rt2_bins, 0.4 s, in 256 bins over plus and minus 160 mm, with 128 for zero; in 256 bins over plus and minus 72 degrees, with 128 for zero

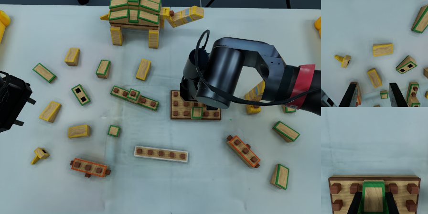R 371 -114 45, 18 0 -98, -1 -100 -1, 31. L 279 333 152, 0 0 -100, 94 -34 0, 47. Camera 154 0 623, 29 0 -96, 2 -100 1

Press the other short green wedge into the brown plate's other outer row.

0 129 128 125 128 128 128 255 128 128 128 128 128 128 0
